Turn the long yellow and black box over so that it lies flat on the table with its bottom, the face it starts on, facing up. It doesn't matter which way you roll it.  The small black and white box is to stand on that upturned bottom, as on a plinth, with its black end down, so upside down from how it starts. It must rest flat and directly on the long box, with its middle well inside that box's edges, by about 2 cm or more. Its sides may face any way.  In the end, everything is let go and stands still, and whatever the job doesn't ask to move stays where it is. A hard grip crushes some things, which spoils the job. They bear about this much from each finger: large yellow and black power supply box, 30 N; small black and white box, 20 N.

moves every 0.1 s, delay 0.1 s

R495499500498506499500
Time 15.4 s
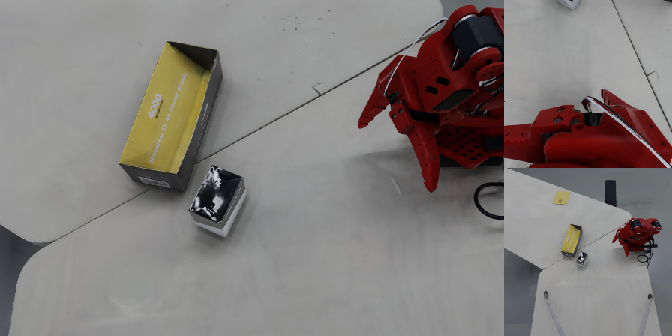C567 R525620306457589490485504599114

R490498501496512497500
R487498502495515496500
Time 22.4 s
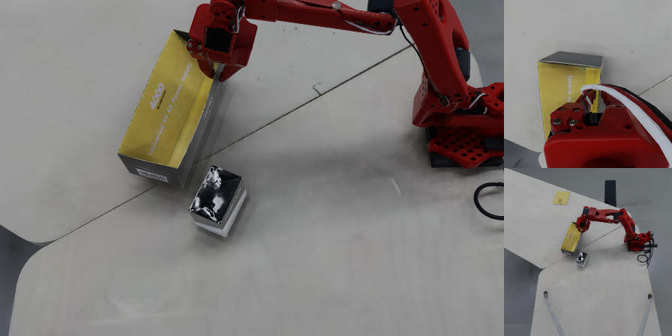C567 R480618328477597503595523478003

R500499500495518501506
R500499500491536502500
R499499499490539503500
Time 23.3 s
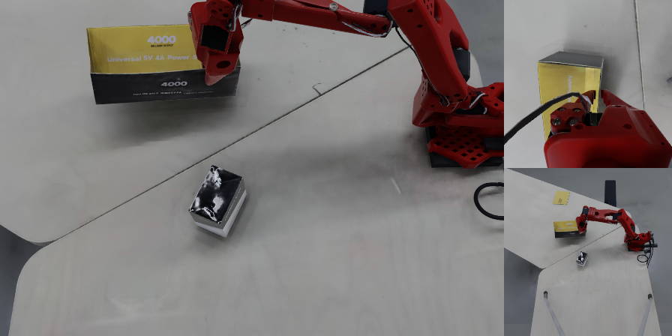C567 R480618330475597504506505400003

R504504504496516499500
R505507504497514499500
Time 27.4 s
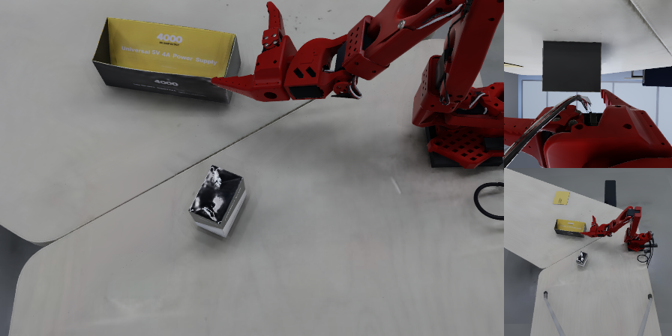C567 R482619330407531517482502402104

R501507496501499510500
R500506496501499510500
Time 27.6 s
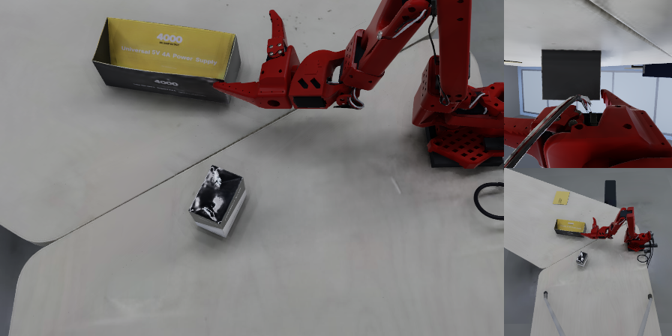C567 R483621330405525518482501402104

R499505496502498510500
R499504497502499510500
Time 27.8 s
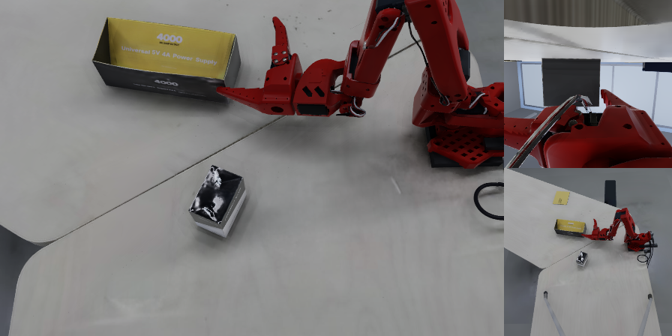C567 R483622330404520518482501402104

R499502497501499507500
R499500497500499503500
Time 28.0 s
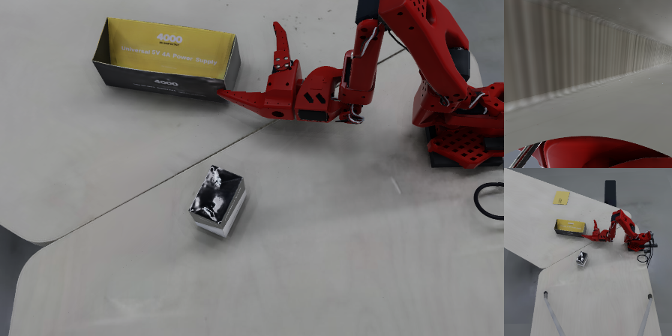C567 R483624330403514518482501402104

R499498497
R499498497
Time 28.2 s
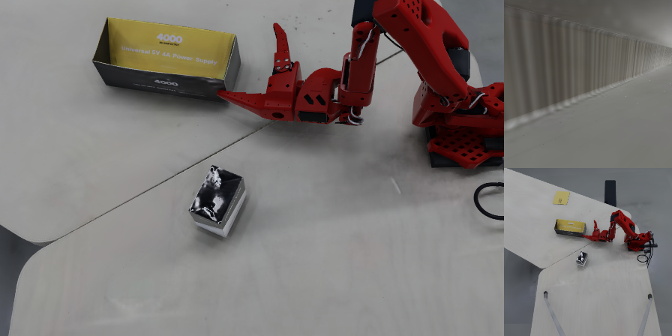C567 R483624330403514518482501402104

R499498497
R499498497
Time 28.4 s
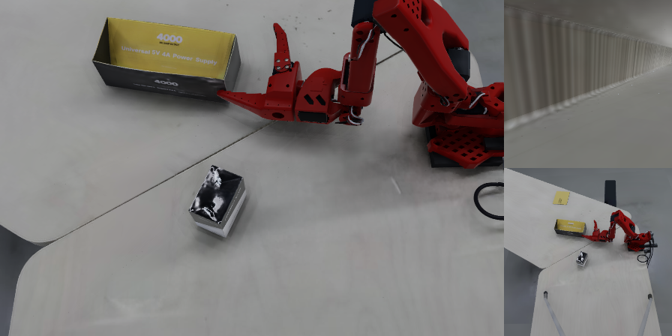C567 R483624330402513517483501402104

R499498498
hold
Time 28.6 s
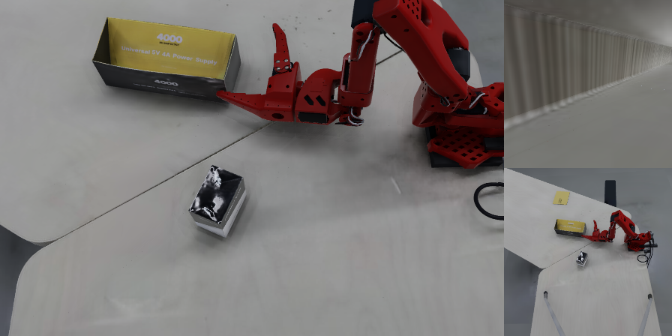C567 R483623329402513517483501401104

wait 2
R495503502501500505500
R490507504501501508500
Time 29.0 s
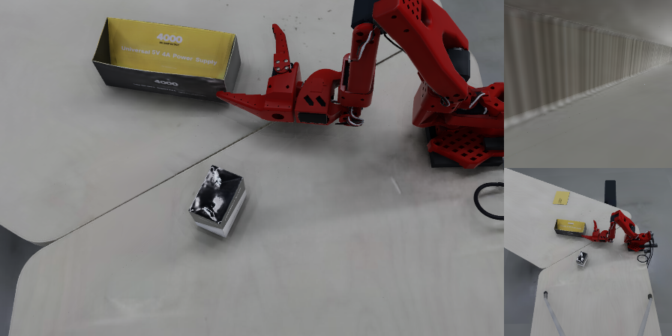C567 R482623330402509517483501401104

R490507505501501504500
R490503506
